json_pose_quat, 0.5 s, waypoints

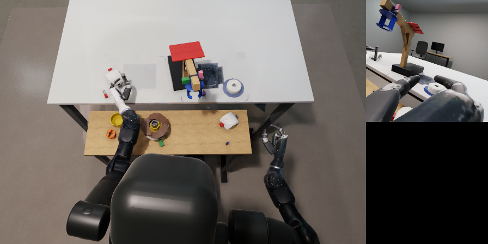R 381 -377 146, 78 61 15, 58 -79 22, 20, tips -1 92 168, 6 136 173, -6 102 117, -26 105 118, -44 107 116. L 614 269 88, 98 -19 0, 19 98 0, 25, tips -6 82 181, -5 131 185, 9 98 122, 27 101 123, 45 104 119. Camera 12 -37 1085, 37 1 -93, 4 -100 0
{"right": {"position": [0.381, -0.377, 0.146], "rotation": [0.167, -0.589, -0.280, -0.739], "gripper": 0.020, "thumb": [-0.001, 0.092, 0.168], "index": [0.006, 0.136, 0.173], "middle": [-0.006, 0.102, 0.117], "ring": [-0.026, 0.105, 0.118], "little": [-0.044, 0.107, 0.116]}, "left": {"position": [0.614, 0.269, 0.088], "rotation": [0.704, 0.067, 0.704, -0.067], "gripper": 0.025, "thumb": [-0.006, 0.082, 0.181], "index": [-0.005, 0.131, 0.185], "middle": [0.009, 0.098, 0.122], "ring": [0.027, 0.101, 0.123], "little": [0.045, 0.104, 0.119]}}

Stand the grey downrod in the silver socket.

{"right": {"gripper": 0.027, "thumb": [-0.001, 0.092, 0.167], "index": [0.006, 0.135, 0.172]}, "left": {"position": [0.630, 0.268, 0.090], "rotation": [0.703, 0.068, 0.705, -0.065], "gripper": 0.032, "thumb": [-0.006, 0.083, 0.181], "index": [-0.005, 0.129, 0.184]}}
